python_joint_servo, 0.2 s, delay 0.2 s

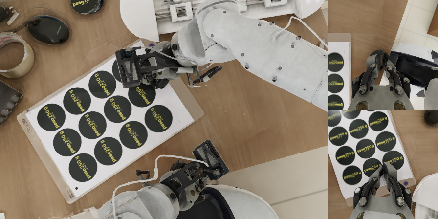R joints -32 -71 17 -60 -53 -46 25, 451 30 21, 1 68 -74, 100 -1 0, 0. L joints 66 -57 -15 -111 67 1 -38, 221 -51 17, 23 -64 -73, -94 -33 -1, 0. Camera 216 34 904, 17 -5 -98, -26 -97 0
right.servo_j([-0.560, -1.237, 0.295, -1.040, -0.924, -0.802, 0.439])
right.gripper.move(0.000)
left.servo_j([1.152, -0.988, -0.263, -1.929, 1.175, 0.024, -0.657])
left.gripper.move(0.000)

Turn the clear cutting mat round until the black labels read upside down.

right.servo_j([-0.542, -1.358, 0.274, -0.946, -0.928, -0.795, 0.452])
left.servo_j([1.158, -0.992, -0.262, -1.927, 1.174, 0.033, -0.667])
